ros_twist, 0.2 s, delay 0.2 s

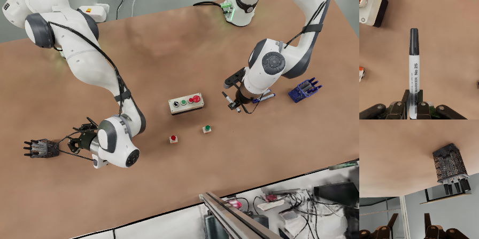R 564 -505 179, -52 -77 -38, 78 -61 16, 39. L 602 241 131, 1 -2 -100, -38 92 -2, 13. Camera 827 -93 951, -26 7 -96, 24 97 0

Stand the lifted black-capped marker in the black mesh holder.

right_twist: {linear: {x: -0.040, y: 0.119, z: 0.017}, angular: {x: 0.14, y: -0.45, z: -0.49}}
right_gripper: {position: 0.040}
left_twist: {linear: {x: -0.074, y: -0.115, z: 0.021}, angular: {x: -0.07, y: -0.02, z: 0.60}}
left_gripper: {position: 0.000}
